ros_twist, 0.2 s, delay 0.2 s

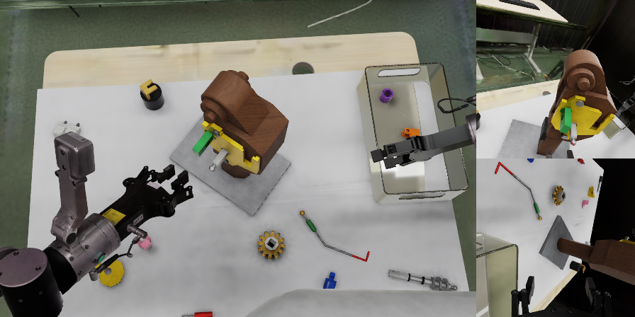R 383 -193 146, -10 85 -52, -11 51 85, 69. L 336 154 226, 66 -60 -45, -48 -80 36, 20. Camera 112 64 964, 32 -1 -95, -3 -100 0

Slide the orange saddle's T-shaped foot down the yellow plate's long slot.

right_twist: {linear: {x: 0.026, y: -0.028, z: -0.013}, angular: {x: -0.22, y: -0.41, z: 0.54}}
right_gripper: {position: 0.071}
left_twist: {linear: {x: 0.000, y: 0.000, z: 0.000}, angular: {x: 0.00, y: 0.00, z: 0.00}}
left_gripper: {position: 0.021}
